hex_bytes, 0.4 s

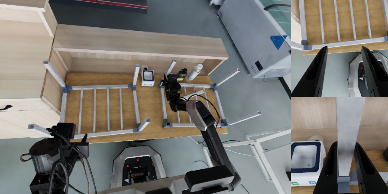R 285 752 531, -4 17 99, 100 0 4, 20. L -144 528 77, 0 71 71, 100 -1 0, 44. Camera 947, 16 89 42, 98 -18 0

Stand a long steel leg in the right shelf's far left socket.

7E07F38088027ED810FFF80080080080080080096F
